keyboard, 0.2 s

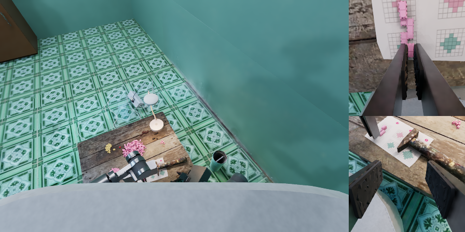R 4 865 248, -58 71 40, 56 0 83, 47. L -174 955 265, -1 100 -1, 94 1 33, 6. Base. Camera 984, -1 80 60, 100 1 0

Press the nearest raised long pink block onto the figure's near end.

R> x1 L> a3 f2 x6
